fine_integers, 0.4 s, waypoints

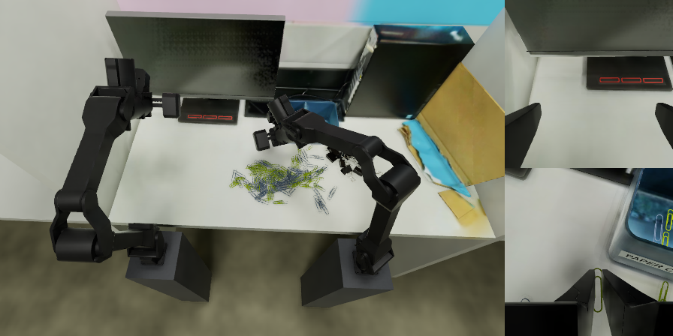R 382 -50 88, 53 19 -83, 34 -94 0, 4. L 353 313 263, 74 2 -67, 1 -100 -2, 86. Camera -181 14 830, 51 2 -86, 4 -100 0
38214,-4957,8808,-28715,-4966,-8788,404,35290,31288,26258,-28535,14,-12688,8592

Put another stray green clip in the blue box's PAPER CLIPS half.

44335,-7702,12808,-30028,-3516,-6479,0,35309,31247,26286,-28534,32,-12699,8592
